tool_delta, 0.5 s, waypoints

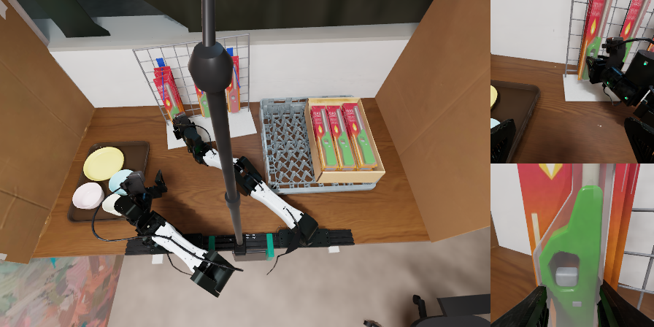R -328 844 727, -52 -10 84, 85 0 53, 36. L -372 776 393, -10 13 99, 99 -12 11, 91. Camera 976, -1 87 49, 100 1 0

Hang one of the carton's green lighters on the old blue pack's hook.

R503500501499500500464 L500500500500500500500
